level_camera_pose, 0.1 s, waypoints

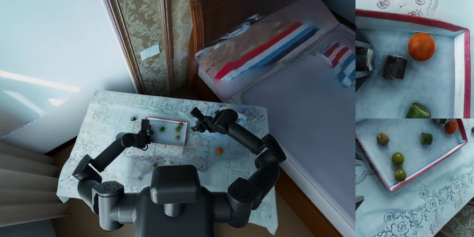R 104 1079 445, -40 86 31, 61 0 79, 40. L -219 1199 396, 5 94 34, 99 0 -14, 30. Camera 1221, -1 91 42, 100 1 0
R526770361460586531561500579040 L445800349505594534599500486030

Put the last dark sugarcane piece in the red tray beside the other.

R526770361461587531562500579040 L445800349505594534599500486043
